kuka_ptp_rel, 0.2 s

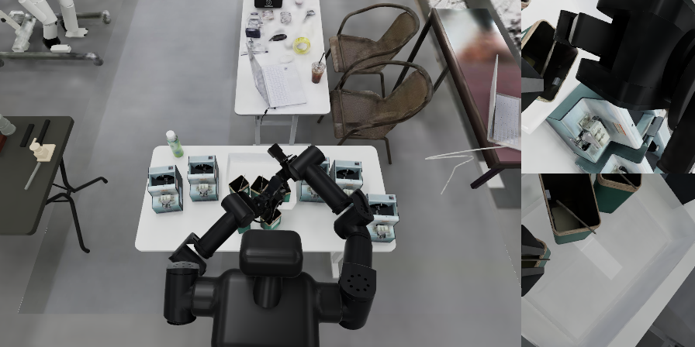R joints -62 -15 57 -72 -45 78 11, 569 -43 163, 27 27 -92, 73 -69 1, 13. L joints -23 14 -41 -104 34 58 11, 497 -58 148, 60 -50 -62, -64 -77 0, 0. Camera -109 6 1426, 48 3 -88, 4 -100 -1

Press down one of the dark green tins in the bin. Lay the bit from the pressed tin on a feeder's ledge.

R: PTP_REL {A1 -1.79, A2 0.02, A3 4.56, A4 3.20, A5 -4.82, A6 -3.96, A7 -1.88}
R: GRIP(12.4)
L: PTP_REL {A1 -0.01, A2 0.13, A3 -0.47, A4 0.52, A5 0.15, A6 -0.95, A7 0.14}
